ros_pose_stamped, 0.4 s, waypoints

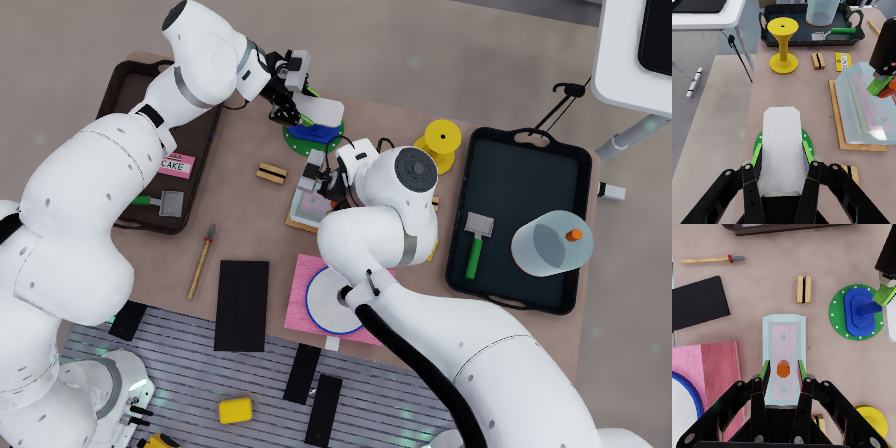R 483 -14 106, 3 34 -94, 100 -7 1, 49. L 684 90 98, 0 -65 -76, -100 -2 2, 63. Camera 232 -73 1048, 21 5 -98, 22 -98 0
right_pose: {position: {x: 0.4831, y: -0.0145, z: 0.1060}, orientation: {x: -0.719, y: -0.673, z: -0.128, w: 0.115}}
right_gripper: {position: 0.0489}
left_pose: {position: {x: 0.6840, y: 0.0896, z: 0.0982}, orientation: {x: 0.672, y: -0.654, z: 0.243, w: 0.248}}
left_gripper: {position: 0.0627}

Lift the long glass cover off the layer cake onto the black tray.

right_pose: {position: {x: 0.4822, y: -0.0138, z: 0.1060}, orientation: {x: -0.720, y: -0.672, z: -0.128, w: 0.116}}
right_gripper: {position: 0.0053}
left_pose: {position: {x: 0.6843, y: 0.0904, z: 0.0987}, orientation: {x: 0.672, y: -0.655, z: 0.243, w: 0.248}}
left_gripper: {position: 0.0225}
